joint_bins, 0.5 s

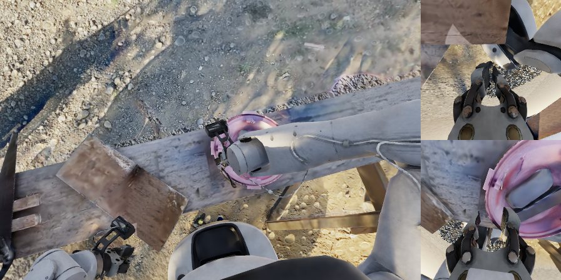R joints 27 -64 -48 -110 64 38 7, 382 -91 113, 23 16 -96, 18 -98 -12, 47. L joints 145 -19 -116 -134 20 -13 -63, 139 280 103, -11 -33 -94, -64 -70 32, 0. Camera 228 -2 904, 28 -7 -96, -24 -97 0

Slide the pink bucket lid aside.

132 124 123 128 134 123 125 96 121 145 146 131 126 136 137 0
